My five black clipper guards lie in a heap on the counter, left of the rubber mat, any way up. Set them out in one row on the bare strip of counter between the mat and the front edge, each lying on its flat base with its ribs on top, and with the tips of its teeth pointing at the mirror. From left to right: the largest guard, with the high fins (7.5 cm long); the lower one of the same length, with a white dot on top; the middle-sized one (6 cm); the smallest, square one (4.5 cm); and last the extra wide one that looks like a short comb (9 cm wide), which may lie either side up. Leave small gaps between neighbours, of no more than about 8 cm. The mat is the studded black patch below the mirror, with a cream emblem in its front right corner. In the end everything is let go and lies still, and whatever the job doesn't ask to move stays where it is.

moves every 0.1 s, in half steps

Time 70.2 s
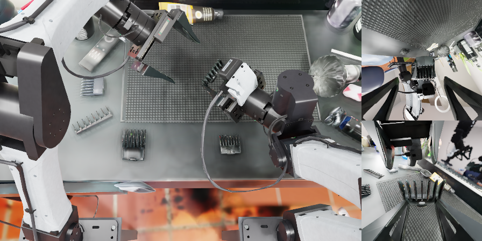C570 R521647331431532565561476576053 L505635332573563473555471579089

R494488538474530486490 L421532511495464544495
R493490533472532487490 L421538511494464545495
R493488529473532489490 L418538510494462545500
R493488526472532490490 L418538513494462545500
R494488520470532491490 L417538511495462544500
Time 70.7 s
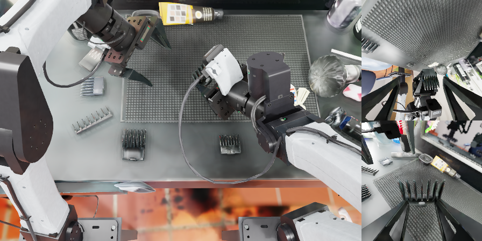C570 R518651331447557563570488570052 L492642333558580484544486589085

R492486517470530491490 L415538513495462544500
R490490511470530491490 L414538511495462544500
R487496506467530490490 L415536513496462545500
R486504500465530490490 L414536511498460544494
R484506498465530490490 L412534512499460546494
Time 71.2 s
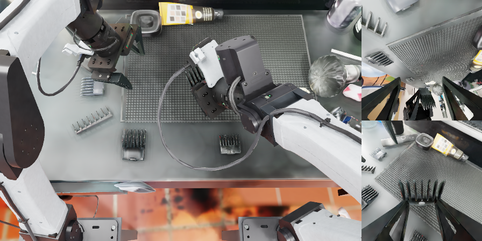C570 R516652327463578551580498560052 L479651335538592491528498596081

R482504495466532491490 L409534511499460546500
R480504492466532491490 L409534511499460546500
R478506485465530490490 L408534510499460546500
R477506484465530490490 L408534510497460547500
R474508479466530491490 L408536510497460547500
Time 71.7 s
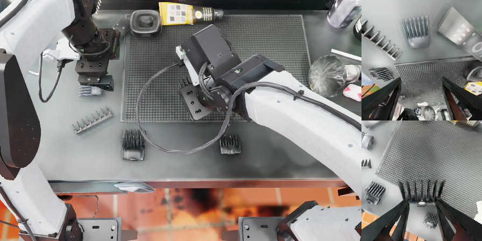C570 R514655320479593531589505545052 L466657338515599496508503600080

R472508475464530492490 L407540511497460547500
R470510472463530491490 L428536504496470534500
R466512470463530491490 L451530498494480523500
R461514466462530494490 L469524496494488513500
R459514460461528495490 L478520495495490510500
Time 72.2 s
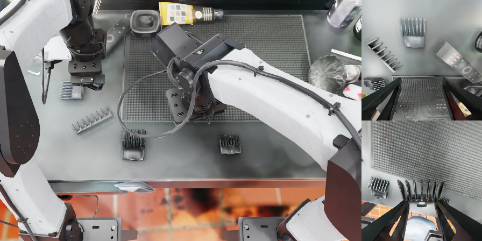C570 R510657312493599508596504528052 L458659339501600498496502600080

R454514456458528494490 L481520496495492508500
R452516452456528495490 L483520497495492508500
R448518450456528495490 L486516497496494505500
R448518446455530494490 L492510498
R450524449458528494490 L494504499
